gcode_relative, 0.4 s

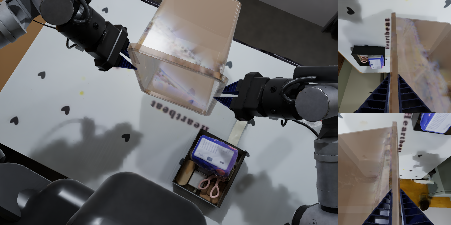R 430 -35 272, -4 64 -77, -99 -11 -4, 16. L 406 203 271, 8 -55 -83, 99 10 3, 16. Camera 149 -32 1105, 21 11 -97, 45 -89 0

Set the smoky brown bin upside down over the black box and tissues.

T1 G91 G1 X13.2 Y-49.5 Z0.8 A1.0 B-8.4 C2.3 S0.0
T2 G91 G1 X2.8 Y-50.8 Z0.7 A1.0 B-8.7 C2.5 S0.0
